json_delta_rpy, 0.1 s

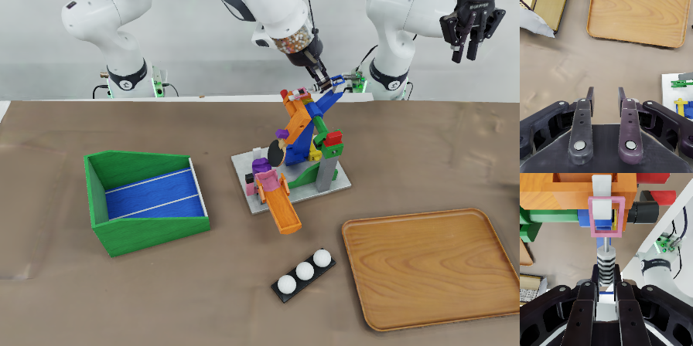R 321 136 255, -16 49 -86, -96 -29 2, 16. L 332 421 340, 33 9 -94, 25 -97 -1, 31. Camera 1030 -45 896, -58 3 -82, 2 100 2

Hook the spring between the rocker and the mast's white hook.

{"right": {"position": {"x": -0.1, "y": 0.4, "z": -2.0}, "rotation": {"roll": -1.9, "pitch": -0.3, "yaw": 0.0}, "grip": 0.01}}
